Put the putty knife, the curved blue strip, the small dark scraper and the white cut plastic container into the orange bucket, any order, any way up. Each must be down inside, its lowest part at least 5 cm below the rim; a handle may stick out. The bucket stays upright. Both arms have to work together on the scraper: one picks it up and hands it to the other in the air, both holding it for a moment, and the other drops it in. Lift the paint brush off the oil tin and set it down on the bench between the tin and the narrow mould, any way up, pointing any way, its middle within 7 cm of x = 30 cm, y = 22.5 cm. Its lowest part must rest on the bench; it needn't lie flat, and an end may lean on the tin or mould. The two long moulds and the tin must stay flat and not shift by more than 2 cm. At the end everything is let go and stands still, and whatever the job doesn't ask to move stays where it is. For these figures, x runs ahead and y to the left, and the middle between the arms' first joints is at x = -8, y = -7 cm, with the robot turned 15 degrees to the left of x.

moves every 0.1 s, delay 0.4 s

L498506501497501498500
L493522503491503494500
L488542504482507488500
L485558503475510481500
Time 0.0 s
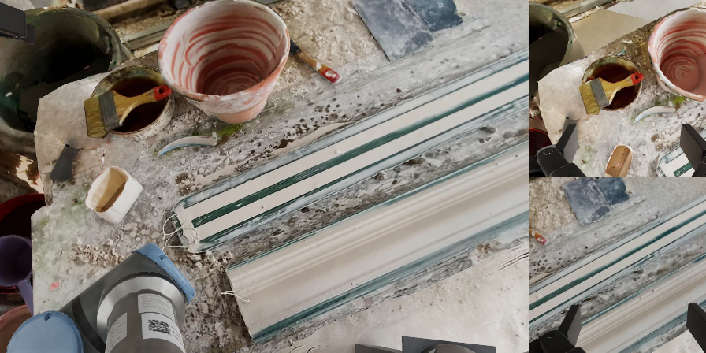C567 R593586318505586551600500490088 L411589337506588548600498491088

L487564499471512476500
L489561494472512473500
L493551491475511474500
L495538491481509477500
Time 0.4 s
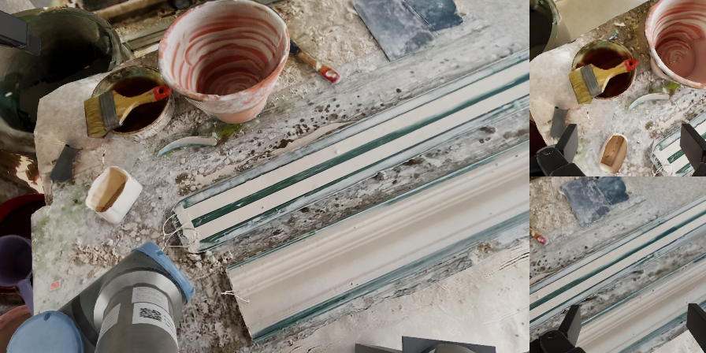C567 R593586318505586551600500490088 L409599337517592534598487487088

L498522494488506484500
L499509497495503492500
hold
hold
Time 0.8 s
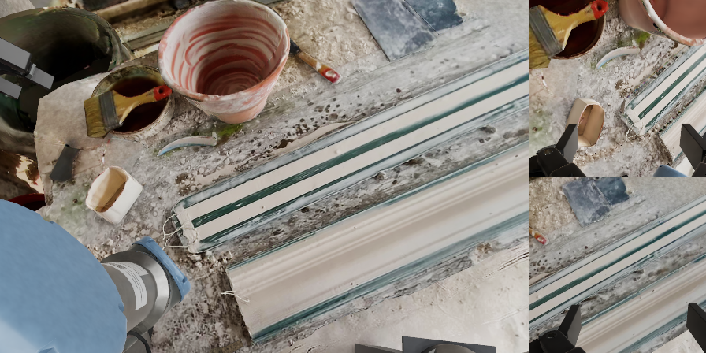C567 R593586318505586551600500490088 L405618336546589501588455483088

hold
hold
R494503502500497500500
R477512508499490499500
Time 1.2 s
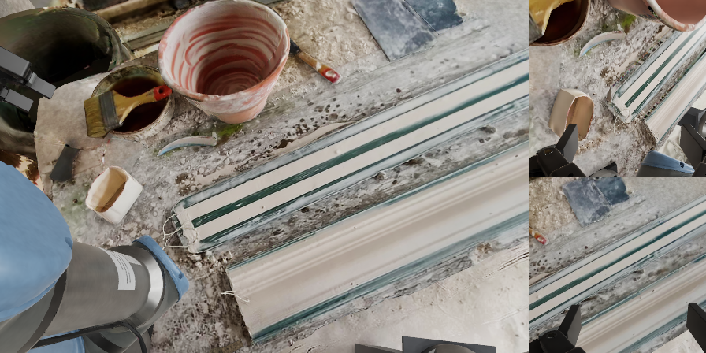C567 R593586318505586551600500490088 L405624334557581489580442484088

R450526514497479499500
R423540516496468498500
R400552511495458497500
R383561499496450496500
R373567481496445496500
R371570461496441497500
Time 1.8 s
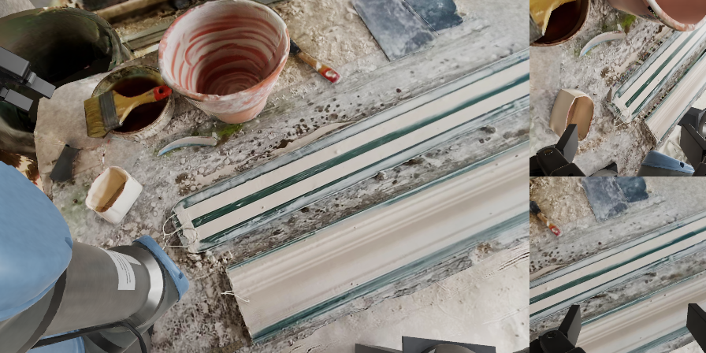C567 R586590320500586550600500501088 L405624334557581489580442484088

R377571440497440497500
R390570424497440498500
R408566411498442499500
R428559408498446500500
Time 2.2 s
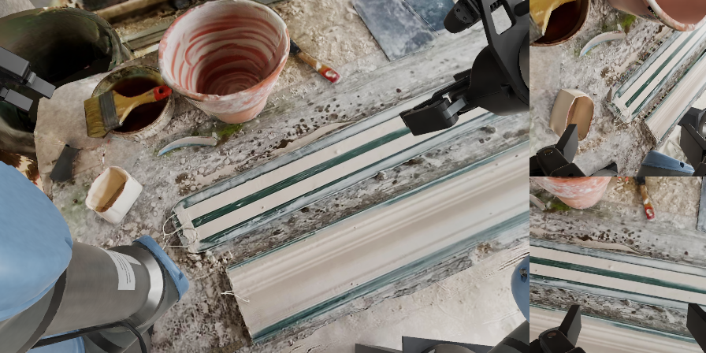C567 R546611321477589538582497557088 L405624334557581489580442484088

R448551411499452501500
R466541422499460501500
R480531439499470501500
R490519461499481501500
